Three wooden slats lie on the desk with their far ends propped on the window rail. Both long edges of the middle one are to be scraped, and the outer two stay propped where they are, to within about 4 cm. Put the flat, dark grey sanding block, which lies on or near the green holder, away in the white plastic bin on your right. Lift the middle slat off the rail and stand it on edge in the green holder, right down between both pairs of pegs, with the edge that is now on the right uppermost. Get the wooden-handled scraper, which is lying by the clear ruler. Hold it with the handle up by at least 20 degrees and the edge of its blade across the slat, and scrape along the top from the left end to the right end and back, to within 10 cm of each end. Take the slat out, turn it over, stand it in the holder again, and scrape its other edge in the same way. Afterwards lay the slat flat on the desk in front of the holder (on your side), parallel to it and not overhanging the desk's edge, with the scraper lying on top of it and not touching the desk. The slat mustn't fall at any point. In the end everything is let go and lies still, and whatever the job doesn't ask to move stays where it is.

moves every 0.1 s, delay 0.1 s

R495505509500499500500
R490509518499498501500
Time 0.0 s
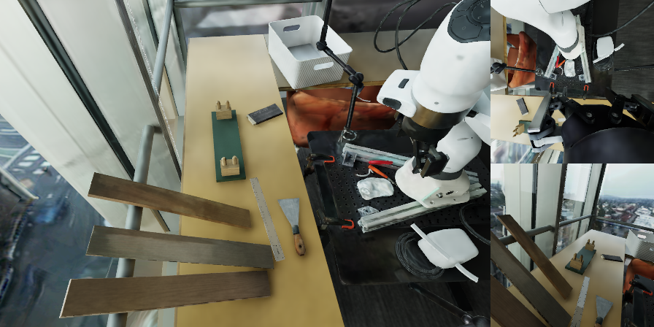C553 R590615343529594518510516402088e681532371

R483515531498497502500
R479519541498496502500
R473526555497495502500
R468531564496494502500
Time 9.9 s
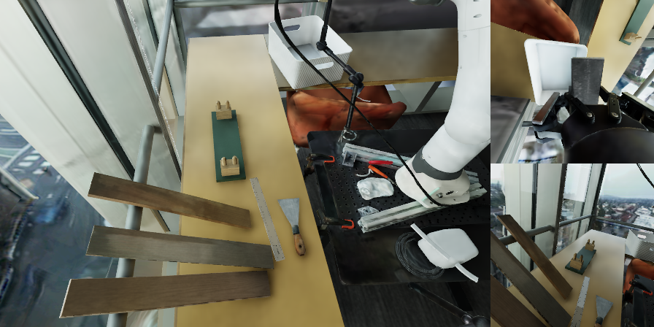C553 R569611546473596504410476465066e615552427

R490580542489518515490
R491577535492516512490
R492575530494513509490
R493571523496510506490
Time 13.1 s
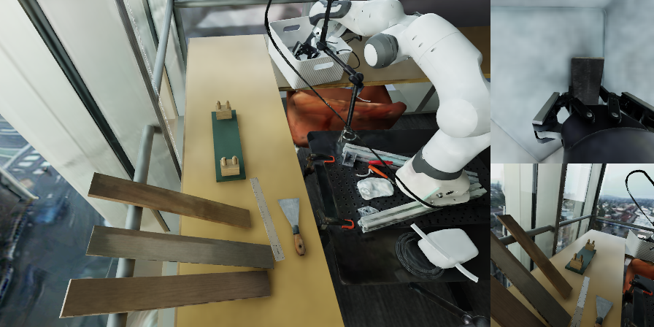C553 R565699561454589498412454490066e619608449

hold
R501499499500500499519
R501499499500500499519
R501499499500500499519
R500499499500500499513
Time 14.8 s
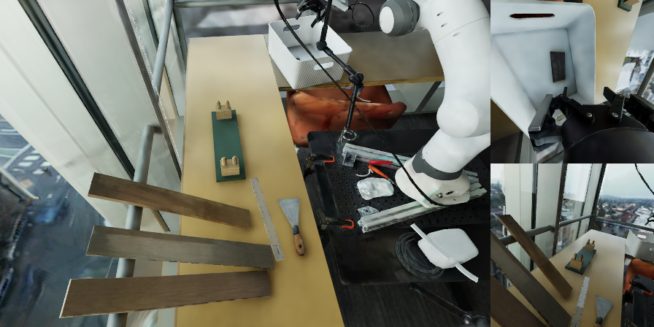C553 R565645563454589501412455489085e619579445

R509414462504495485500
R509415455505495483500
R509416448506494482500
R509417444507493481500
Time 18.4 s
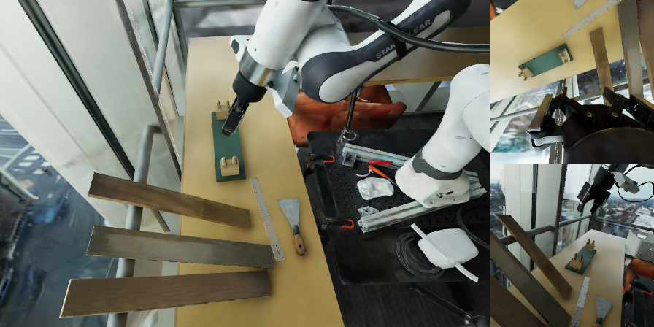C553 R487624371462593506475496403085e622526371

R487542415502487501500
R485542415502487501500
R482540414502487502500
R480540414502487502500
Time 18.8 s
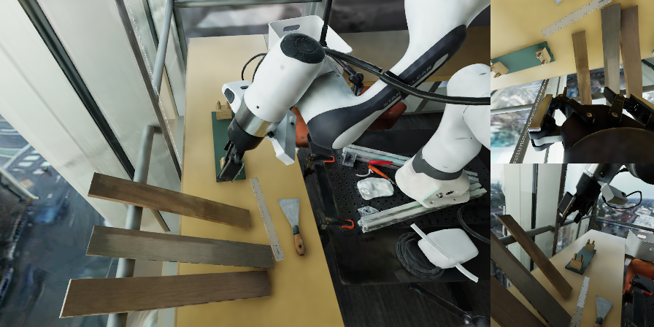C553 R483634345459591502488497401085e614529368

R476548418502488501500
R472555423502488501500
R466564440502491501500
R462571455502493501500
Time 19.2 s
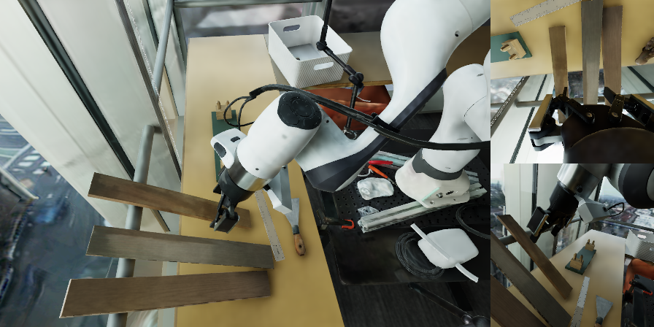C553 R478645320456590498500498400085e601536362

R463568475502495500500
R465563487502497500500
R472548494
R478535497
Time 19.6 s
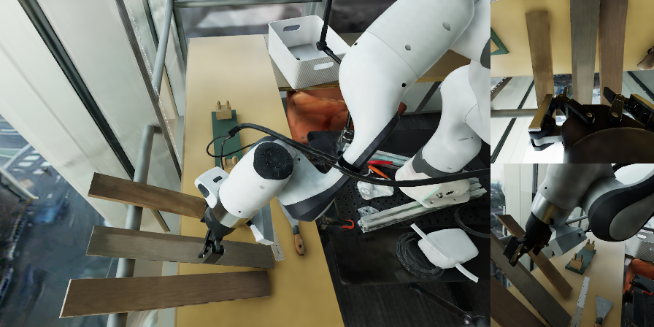C553 R469662311457590496504498400085e588547357

R487521498
R493511498
R497506499
R500505500
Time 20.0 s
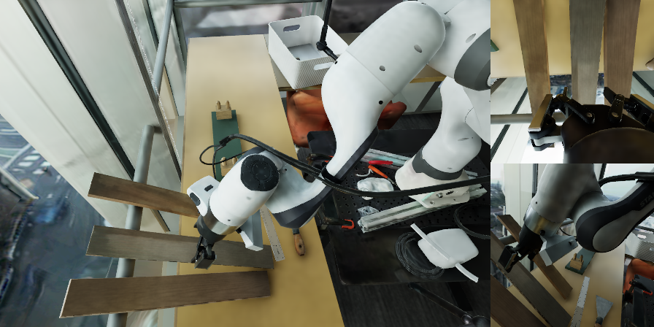C553 R465668311456590496505498400085e582553356

R501506501
R502507501
R502507501
R502505500
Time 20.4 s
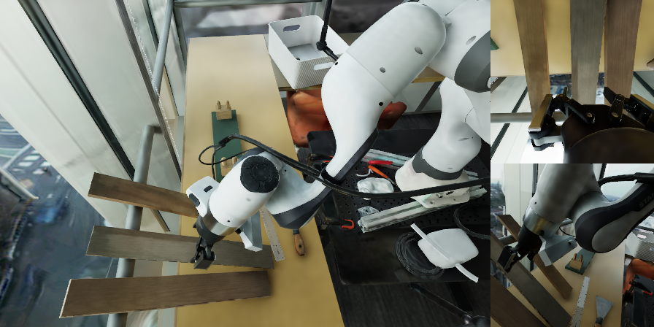C553 R465668311456590497505499400085e582553355

R501503500
hold
hold
hold
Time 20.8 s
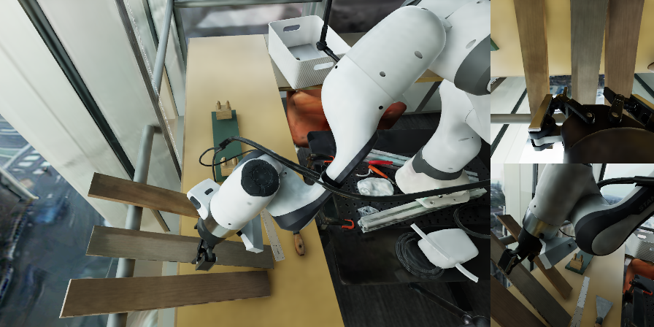C553 R465670310456590498506500400085e582554354

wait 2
R498506499499499500500
R495513498498499500500
R491522498
R487529498498498501500
R486528498
R486524498
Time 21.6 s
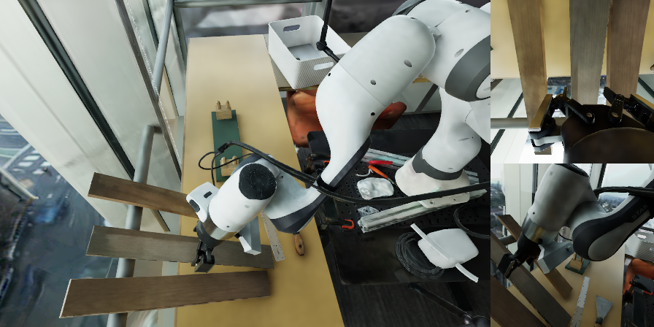C553 R464675310456590496506499400085e580557354

R489514498
R492506498
R495500498
R496498499
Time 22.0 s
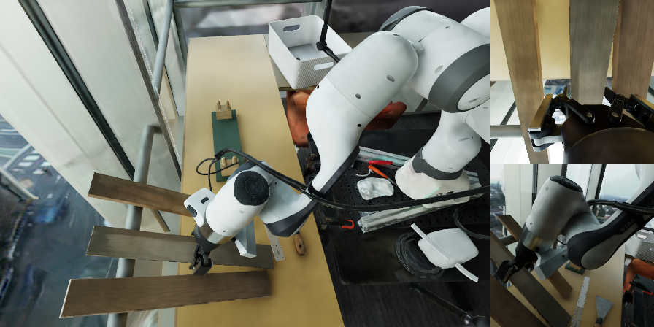C553 R462680310456590496507498400085e577561353

R498498499
R499499500
hold
hold
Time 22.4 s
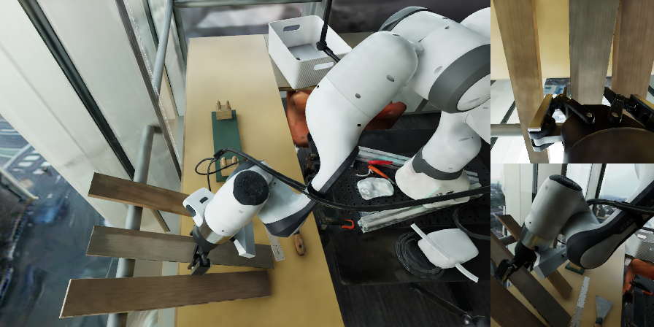C553 R461679310455589495507498400085e577561353

hold
R500501500500499500460
R500501500500500500460
R500501500500500499460
R500500500499500499460
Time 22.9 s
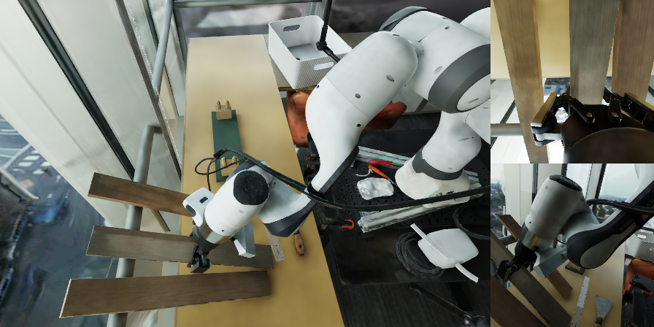C553 R461679310455589495507498400073e577561353

R500500500499500499460
R500500500499500499460
R504493500
R508485501
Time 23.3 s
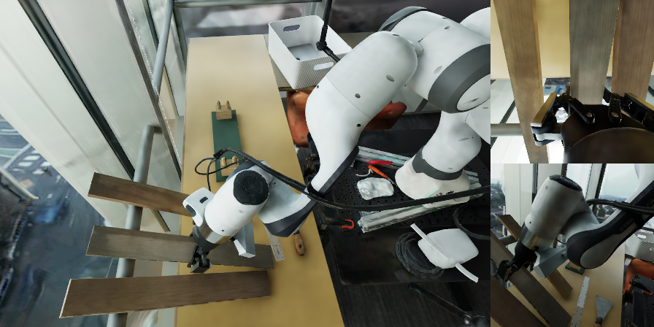C553 R461679310455589495507498400073e577561354

R517468502
R526450503
R540429511497508497490
R552414520496515494490
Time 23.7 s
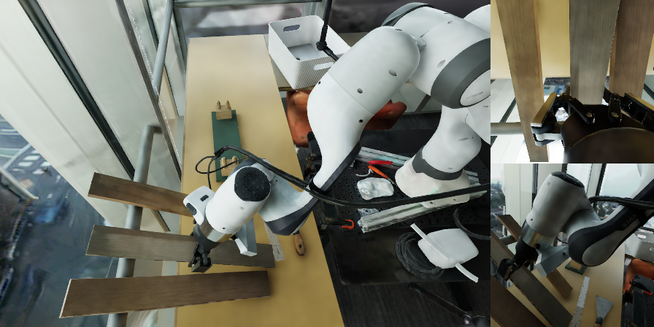C553 R462676309456589494507497400073e579558355

R559416534492526489490
R563425544490534485490
R563440550487540483490
R561451552486543482490
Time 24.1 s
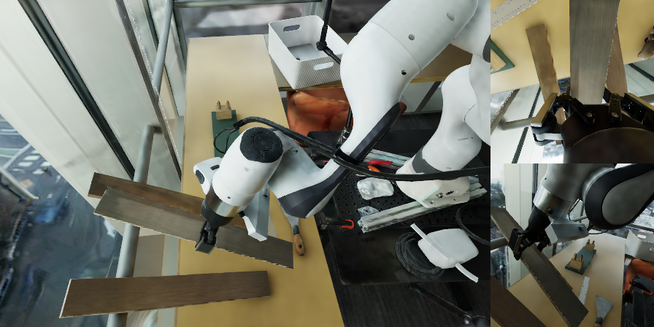C553 R472656316464593495484489402073e591544360

R557459551485545482490
R553462549484546481490
R549464547483547481490
R545465545483547481490
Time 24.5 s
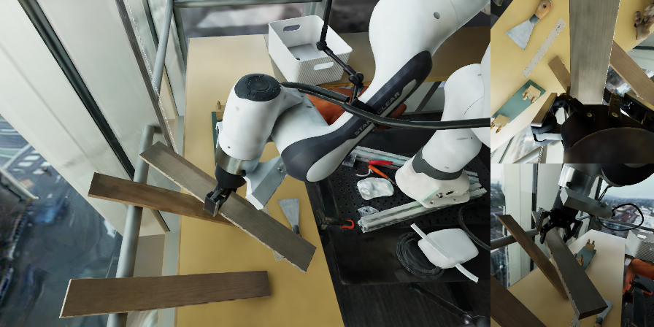C553 R484647331480598492443482420073e601535365

R541467544483547482490
R538468544483547481490
R536471543482547481490
R533472543481547481490
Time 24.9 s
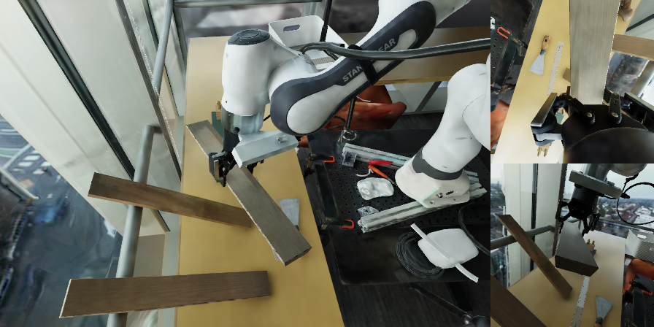C553 R492641345493598480411484456073e607532370

R530474542480546481490
R528475541479546481490
R526477539478546480490
R523478538477546480490
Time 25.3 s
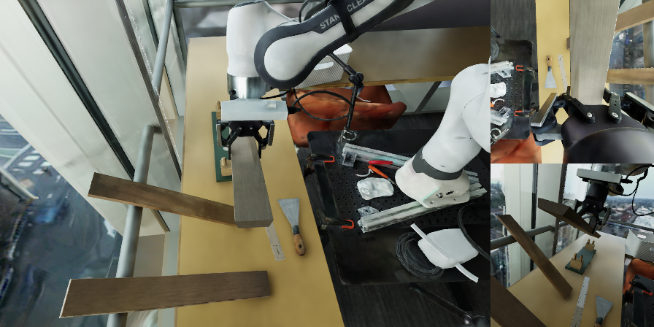C553 R497637359497593463400497500073e610530374

R520480536476545481490
R518481535475545481490
R514483535474544482490
R511485534472544482490
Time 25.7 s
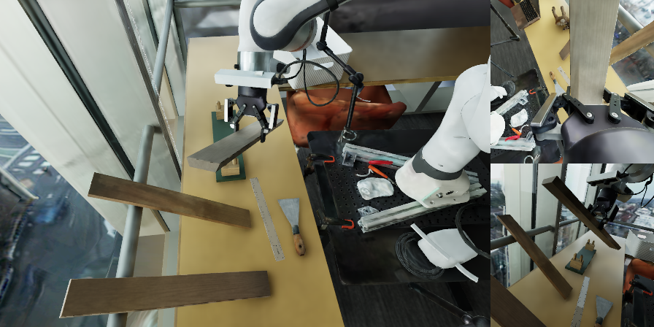C553 R500635372492583445410517540073e611530379

R507488534471543483490
R503491534469543483490
R499494535468542484490
R496495535467542486490
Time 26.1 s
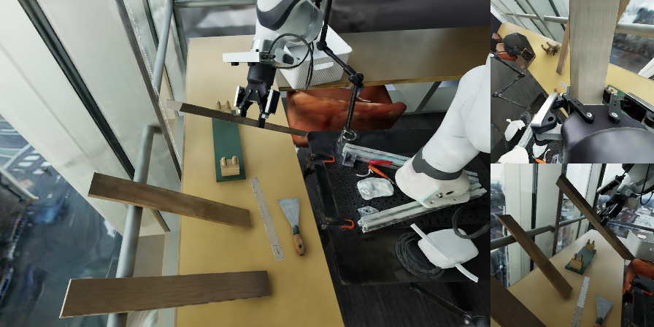C553 R500634385475568431436542565073e611531384

R492497535466541488490
R490498535465541489490
R487499535463540491490
R485501536462540493490
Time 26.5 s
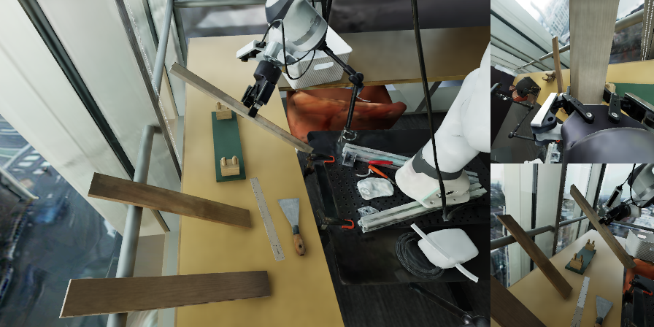C553 R496638398450550429469566568073e608534390

R481504537462540496490
R478506539462539498490
R474509539462539501490
R470511540462538503490
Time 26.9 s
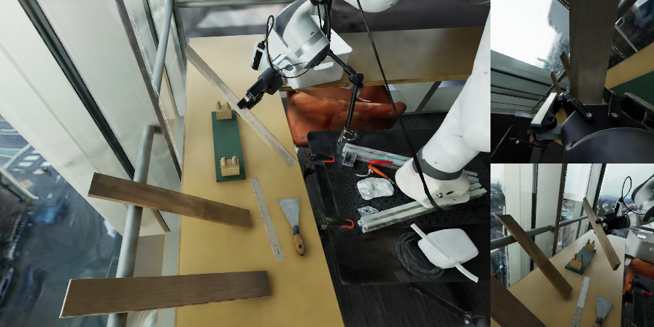C553 R489643411424530442495586551073e603538395

R468513539463537505490
R466515538465535507490
R469521533469530508490
R471527530473526508490
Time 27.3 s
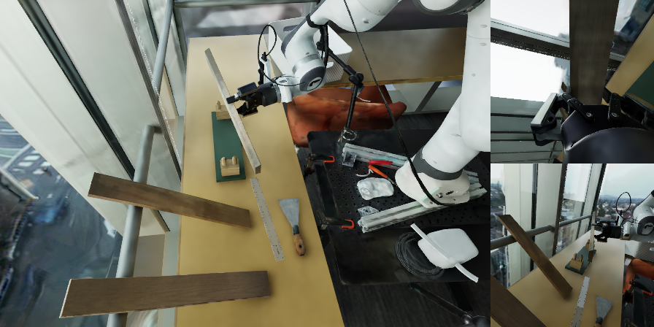C553 R480652424405511470505598522073e596546401

R479530522480517507490
R485532515486511505490
R491524510491505504490
R493514507494503504490
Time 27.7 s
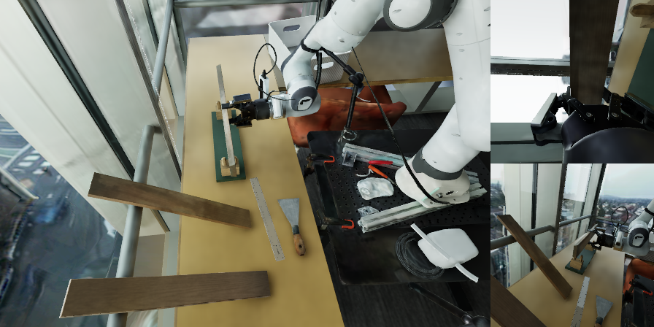C553 R475665429401505487504600504073e588556405

R494500505496501504490
R495490503497501504490
R496484501497500504490
R497482500497500504490
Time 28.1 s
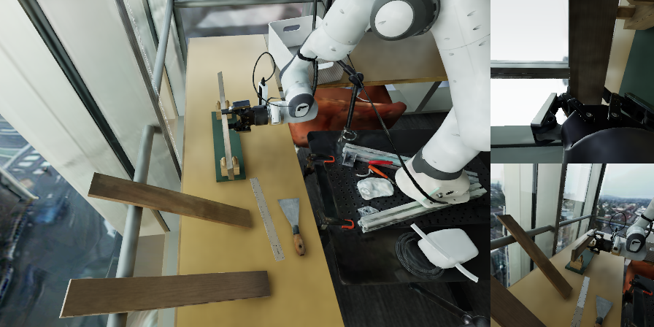C553 R475671430401504489504600502073e585561408

R498483500497500504490
R499484500497500503490
R500486500497500502490
R500489500
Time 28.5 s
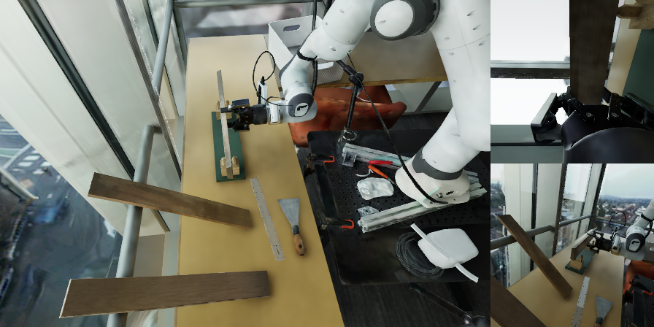C553 R474669430401502488501600502073e585561408

R501491499
R501493499
R502496498
R503499498
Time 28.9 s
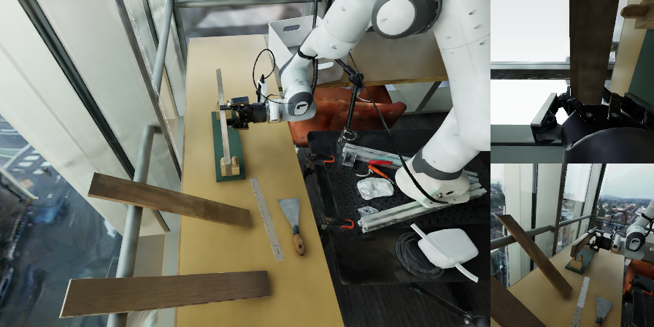C553 R473667431401500489500600500073e586560408

R504501498
R503502498
R502502499
hold
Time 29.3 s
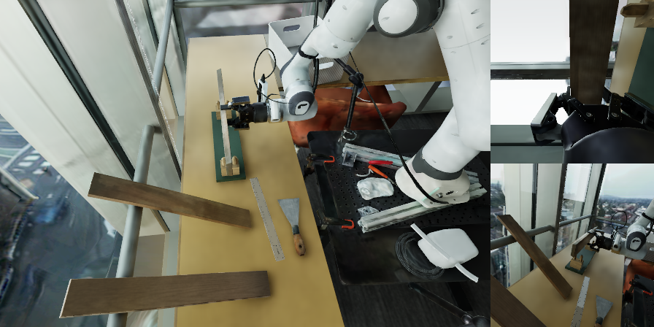C553 R474666430401500489500600499073e586560408

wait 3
R500505500
R500509500502500500490
R500513500
R500516500
R500518501
R500519501
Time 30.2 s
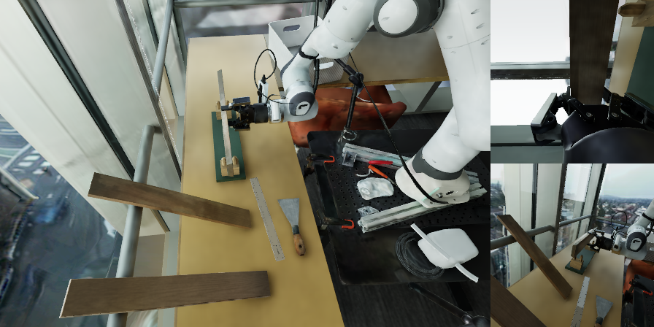C553 R475667430401501489501600499073e586560408

R499516501
R498513502
R497509503
R497507503
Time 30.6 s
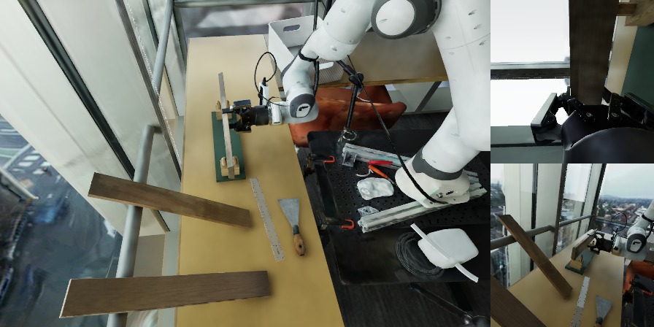C553 R475670429401502489502600499073e586561408

R497507503502500502490
R497507503502500502490
R497507503
R497505503
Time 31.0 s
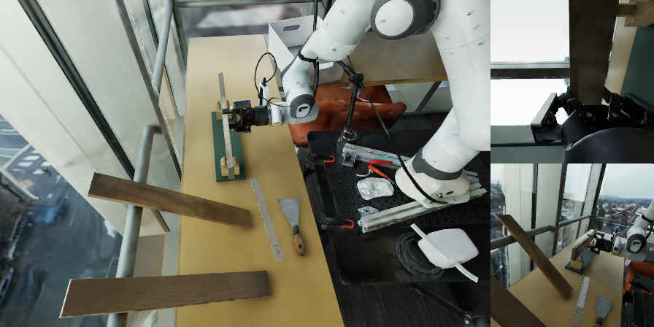C553 R475671430401502489502600500073e585561409

R497504502
R498501501
hold
R500498500
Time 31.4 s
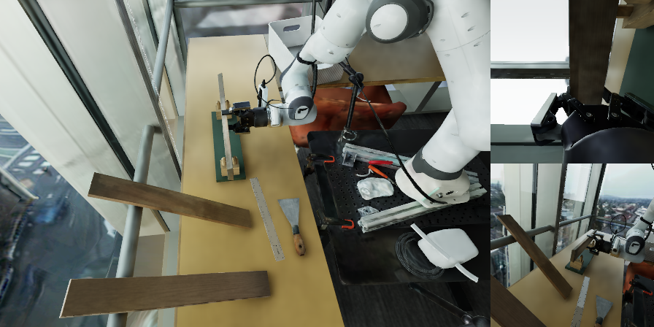C553 R474672430401500489500600500073e584564410

R501498499
R501498499
R501498499
R501498499
R501498499
R501498499
R501498499
R503503499
R505508499499499500490
R504515499
R504521499
R503525499
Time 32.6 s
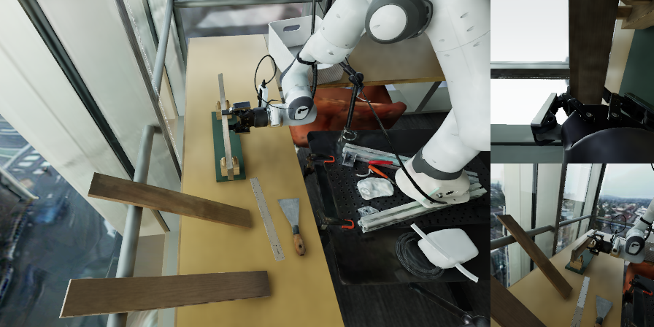C553 R475673431401500489500600500073e584564410

R501527499
R500528500
R500527500
R500522500
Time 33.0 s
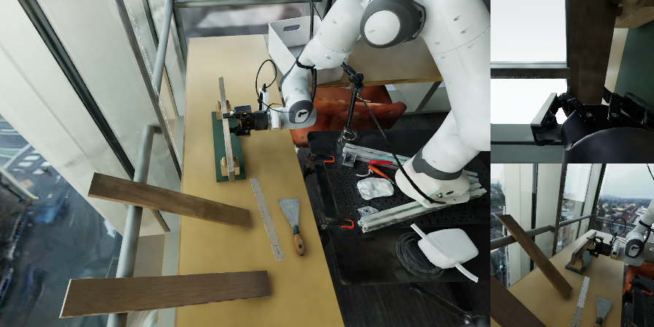C553 R475677430401500489500600500073e583567411

R500517501
R500512501
R500510501
R500508501
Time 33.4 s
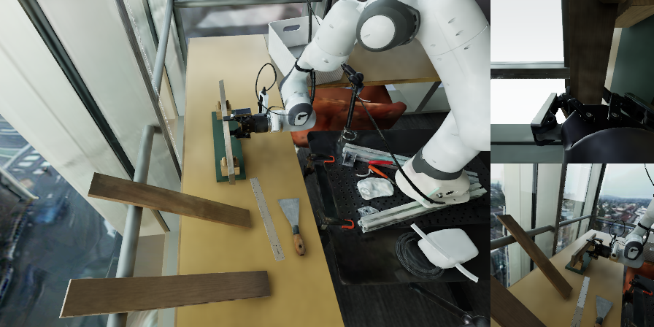C553 R475680430401500488500600499073e582570412

R500506501
R500504501
R500504501
R500504501
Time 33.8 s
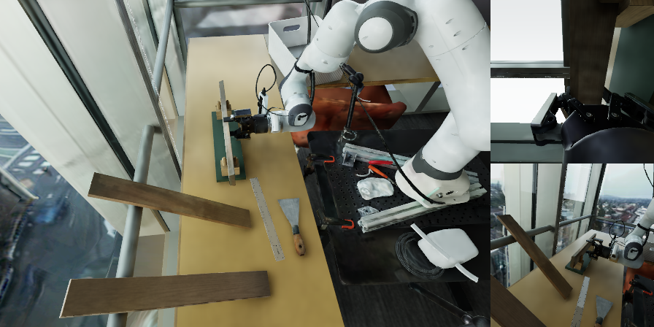C553 R475681430401500488500600500073e581571412

R500504501
R500504501
R500504501
R500504501
R500504501
R500504501
R500504501
R500502501500501499514
R500499501500501499514
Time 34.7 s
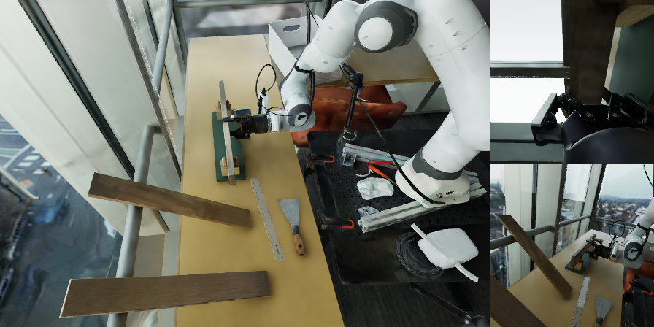C553 R475681430401499487499600500073e581571412

R500499501500501499514
R500499501500501499510
R508498499
R515497497
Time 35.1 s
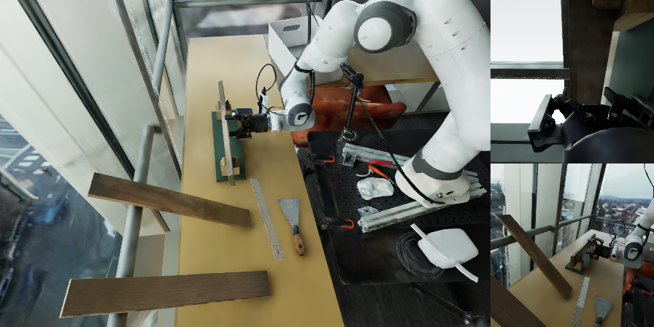C553 R475681432401499488499600500087e582571413

R528492497
R540486496
R544477489501493498500
R545470482501488496500
